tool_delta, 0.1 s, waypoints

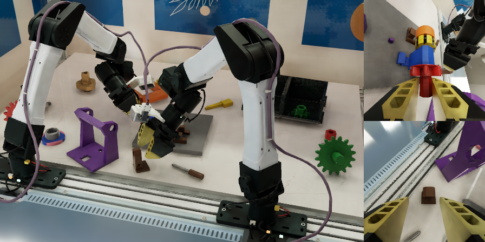R -93 692 996, -65 71 -28, -36 4 93, 56. L -123 687 1148, 58 52 -63, -15 -69 -70, 20. Camera 756, 0 52 85, 100 0 0

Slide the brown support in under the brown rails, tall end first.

R500509512498501497499 L499500500500500500480
